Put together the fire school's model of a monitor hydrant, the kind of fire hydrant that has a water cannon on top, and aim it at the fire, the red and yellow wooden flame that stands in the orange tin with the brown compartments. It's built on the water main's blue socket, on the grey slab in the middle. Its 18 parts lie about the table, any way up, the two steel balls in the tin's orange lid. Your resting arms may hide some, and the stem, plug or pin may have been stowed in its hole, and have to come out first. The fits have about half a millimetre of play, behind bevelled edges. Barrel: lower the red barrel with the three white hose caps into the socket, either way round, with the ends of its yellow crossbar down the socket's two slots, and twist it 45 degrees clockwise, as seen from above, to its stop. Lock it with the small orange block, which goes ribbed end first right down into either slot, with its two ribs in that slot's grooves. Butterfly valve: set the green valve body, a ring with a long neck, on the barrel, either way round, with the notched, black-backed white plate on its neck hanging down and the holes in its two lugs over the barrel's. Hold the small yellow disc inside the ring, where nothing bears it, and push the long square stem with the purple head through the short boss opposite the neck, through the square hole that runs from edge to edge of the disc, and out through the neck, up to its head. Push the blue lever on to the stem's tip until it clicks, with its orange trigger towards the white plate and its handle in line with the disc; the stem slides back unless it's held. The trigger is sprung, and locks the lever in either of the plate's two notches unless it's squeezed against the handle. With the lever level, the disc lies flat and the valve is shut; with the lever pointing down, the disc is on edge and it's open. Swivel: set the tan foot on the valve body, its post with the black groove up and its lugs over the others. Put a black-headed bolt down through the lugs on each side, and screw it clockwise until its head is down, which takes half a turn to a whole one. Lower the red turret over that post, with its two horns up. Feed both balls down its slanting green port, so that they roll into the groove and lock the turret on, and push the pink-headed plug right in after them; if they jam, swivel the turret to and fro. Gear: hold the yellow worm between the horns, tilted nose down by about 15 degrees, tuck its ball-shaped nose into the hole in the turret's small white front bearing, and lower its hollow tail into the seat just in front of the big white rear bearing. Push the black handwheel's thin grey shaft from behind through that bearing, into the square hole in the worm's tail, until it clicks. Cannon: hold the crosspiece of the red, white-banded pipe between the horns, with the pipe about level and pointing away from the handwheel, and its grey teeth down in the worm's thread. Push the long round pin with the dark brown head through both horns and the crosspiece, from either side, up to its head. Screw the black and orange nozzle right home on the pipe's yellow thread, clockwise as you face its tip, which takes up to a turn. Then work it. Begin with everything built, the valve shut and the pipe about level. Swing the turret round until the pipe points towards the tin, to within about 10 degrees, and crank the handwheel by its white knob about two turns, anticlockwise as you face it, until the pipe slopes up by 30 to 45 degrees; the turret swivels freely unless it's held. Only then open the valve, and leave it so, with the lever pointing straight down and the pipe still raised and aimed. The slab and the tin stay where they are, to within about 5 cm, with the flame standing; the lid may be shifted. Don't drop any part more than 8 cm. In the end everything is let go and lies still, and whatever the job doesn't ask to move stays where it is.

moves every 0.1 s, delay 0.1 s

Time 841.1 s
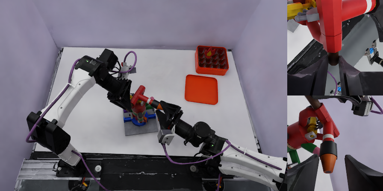C559 R517676342416496554524409532043 L488680343564576489568438462016

R493510502500497499500 L506499491498504497490
R493509500500497498500 L506499490498505497490
R493509498500496498500 L506499489498505497490
R494509497500496498500 L506499489498505497490
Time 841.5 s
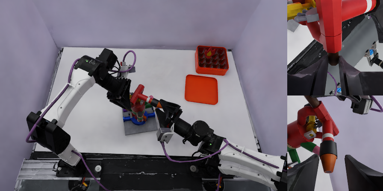C559 R516676344416496555525409532043 L488680344563577490569438463016

R493509497500496498500 L506499489498505497490
R494509497500496498500 L506499488498505497490
R494509498500496498500 L506499489498506497490
R494509498500496498500 L506499489498505497490
R493509497500496498500 L506499489498505497490
R493509497500496498500 L506499488498505497490
R494509497500496498500 L506499488498505497490
R494510497500496498500 L506499489498506497490
R493510497500496498500 L506499489498505497490
R493509497500496498495 L506499488498505497490
R494509497500496498495 L507499488498505497490
R494509497500496498492 L506499488498506497490
R494508497500496499492 L506499488498506496490
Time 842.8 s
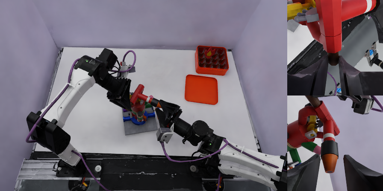C559 R516677344416497555525409532038 L488680344563577490569438463016

R494507497500496499492 L506499488498506496490
R495506497501497499492 L506499488498506497490
R495504498501497500492 L506499488498506496490
R495504498501497500492 L507499488498506496490
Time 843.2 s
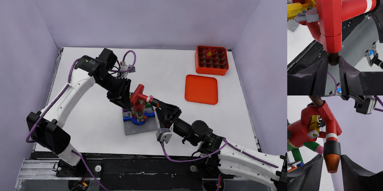C559 R516678344416498554524409533029 L488680344563577490569438463016

R496503498501497500492 L506499488498506496490
R495503498501497500495 L506499488498506497490
R495503498501497500495 L506499488498506497490
R495503498495497504506 L506499488498506496490
